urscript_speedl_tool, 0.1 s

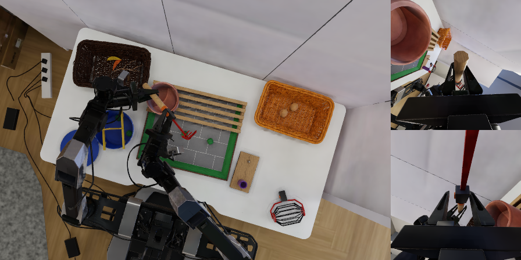R -92 1114 91, 42 -23 88, 41 91 4, 46. L -141 1147 167, 94 28 17, 17 -87 46, 19. Camera 1415, 0 100 4, 100 0 0

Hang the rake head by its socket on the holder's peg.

speedl(in_tool([0.005, -0.007, -0.004, 0.01, 0.01, -0.03]), a=5) # right
rq_move(252) # right
speedl(in_tool([0.000, 0.000, 0.000, 0.00, 0.00, 0.00]), a=5) # left
rq_move(254) # left
